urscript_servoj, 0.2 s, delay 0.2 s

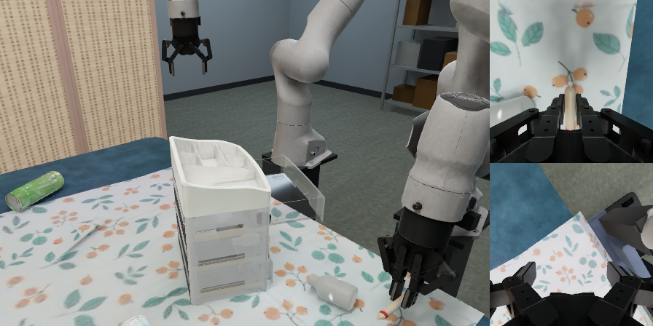R joints -21 -41 -13 -152 -8 111 52, 271 -441 306, -1 2 -100, -82 57 2, 85. L joints -55 -2 69 -168 -13 178 165, 365 344 67, 19 0 -98, 7 100 1, 14. Camera 876 536 527, -59 -69 -42, -76 65 0
servoj([-0.3604, -0.7072, -0.2291, -2.6572, -0.1444, 1.9393, 0.9108]) # right
rq_move(0) # right
servoj([-0.9581, -0.0372, 1.1976, -2.9272, -0.2187, 3.1003, 2.8866]) # left
rq_move(214) # left

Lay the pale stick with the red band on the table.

servoj([-1.8527, -0.1770, 2.1240, -2.9115, -0.1307, 3.2550, 2.8729]) # left
rq_move(255) # left
